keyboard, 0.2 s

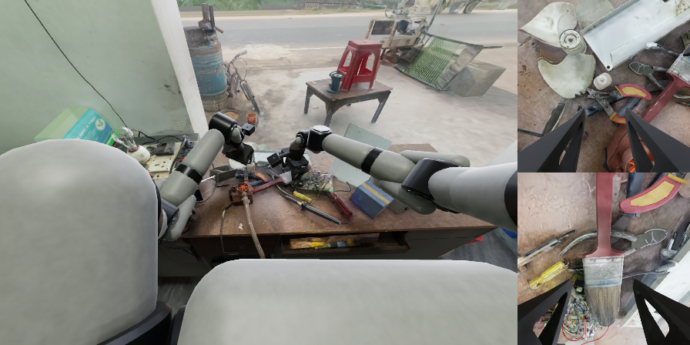R 125 535 516, -10 99 1, -38 -5 92, 77. L -60 489 544, 24 88 40, 86 0 -52, 49. Base. Camera 606, 0 72 69, 100 0 0

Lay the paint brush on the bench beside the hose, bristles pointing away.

R> a2 f23 s1 k2
